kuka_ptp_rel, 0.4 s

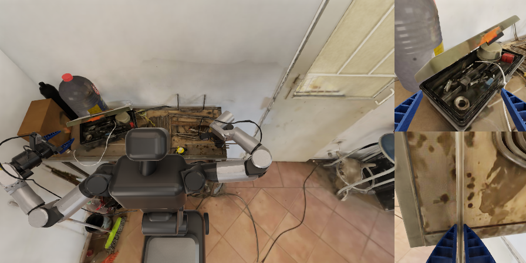R joints 44 -103 -62 -133 80 -81 42, 275 -351 55, 15 -2 -99, 99 -1 15, 8. L joints 42 57 75 -89 -39 -81 -26, 245 516 215, 85 -46 -24, -47 -88 0, 102. Camera -267 -208 1029, 55 -1 -84, -2 -100 0

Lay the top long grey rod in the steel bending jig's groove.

R: PTP_REL {A1 3.17, A2 -0.79, A3 3.79, A4 -1.56, A5 4.43, A6 5.64, A7 1.34}
R: GRIP(0.0)
